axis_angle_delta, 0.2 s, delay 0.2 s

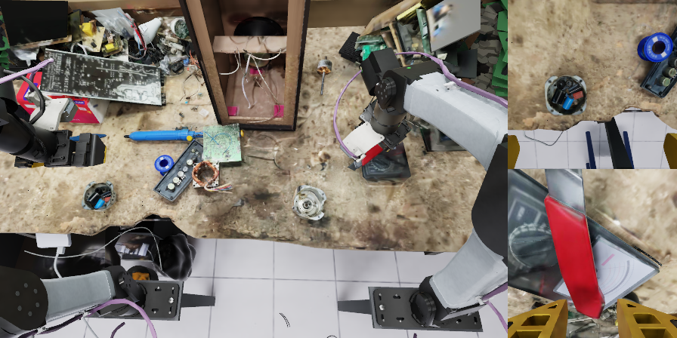R 367 -245 89, 17 -16 -97, 78 62 3, 29. L 258 399 209, 22 -1 -97, 2 -100 2, 93. Camera 0 -6 726, 41 7 -91, 3 -100 -7

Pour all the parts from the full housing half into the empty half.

right position: 0.1 -1.2 0.3; rotation: -0.82 0.35 -0.45 2.6; gripper: 3.0
left position: 0.0 0.0 0.0
